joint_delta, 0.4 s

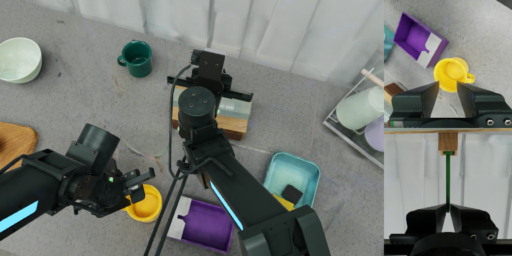R joints 34 148 105 37 36 3, 609 40 200, 99 -3 -16, 3 100 -1, 7. L joints -11 102 50 -26 18 -43, 302 142 113, 9 -34 -94, -50 79 -34, 31. Camera 210 0 780, 38 9 -92, 24 -97 0

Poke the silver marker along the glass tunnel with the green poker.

R503426484441514518493 L500500500500500500501
